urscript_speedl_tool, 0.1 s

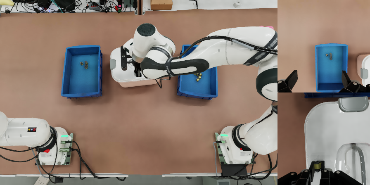R -18 853 437, -13 99 0, -8 -1 100, 17. L -454 568 654, 4 100 4, 100 -4 4, 90. Camera 1040, -1 94 35, 100 1 0

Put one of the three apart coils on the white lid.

speedl(in_tool([-0.004, -0.003, 0.007, 0.00, 0.00, 0.00]), a=5) # right
rq_move(255) # right
speedl(in_tool([0.000, 0.000, 0.000, 0.00, 0.00, 0.00]), a=5) # left
rq_move(0) # left
